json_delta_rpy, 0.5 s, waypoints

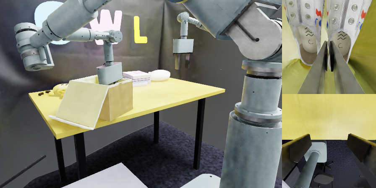R 401 -301 197, -1 1 -100, 1 -100 -1, 88. L 397 214 77, 2 -6 -100, 41 -91 7, 4. Camera -455 654 364, 78 -57 -27, -59 -81 -1

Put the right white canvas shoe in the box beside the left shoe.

{"right": {"position": {"x": -0.2, "y": 2.5, "z": 0.0}, "rotation": {"roll": 0.1, "pitch": -0.1, "yaw": 0.1}}, "left": {"position": {"x": 0.7, "y": 1.0, "z": -16.1}, "rotation": {"roll": 0.2, "pitch": -0.2, "yaw": 0.3}, "grip": 0.00}}
